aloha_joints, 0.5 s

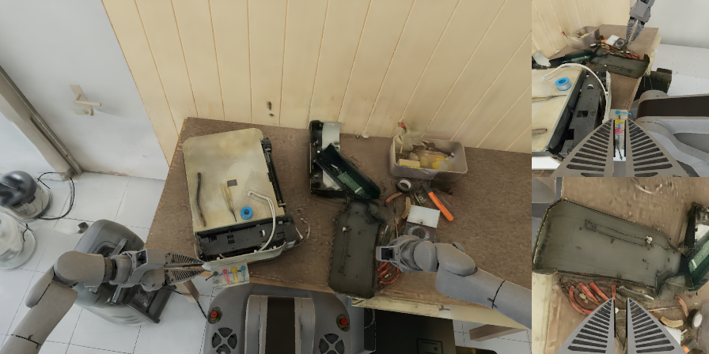R joints 74 -78 -173 -133 15 -41 31, 453 -331 121, 35 3 -94, 94 4 35, 15. L joints 141 69 -59 -119 -42 8 -62, 337 243 229, 25 -74 -62, -96 -28 -4, 14. Camera 40 49 1277, 50 2 -87, 6 -100 1
[2.459, 1.205, -1.029, -2.078, -0.741, 0.145, -1.085, 0.11, 1.294, -1.367, -3.022, -2.320, 0.255, -0.720, 0.533, 0.13]

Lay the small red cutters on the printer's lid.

[2.459, 1.205, -1.029, -2.078, -0.741, 0.145, -1.085, 0.12, 1.150, -1.359, -2.967, -2.279, 0.241, -0.688, 0.464, 0.13]
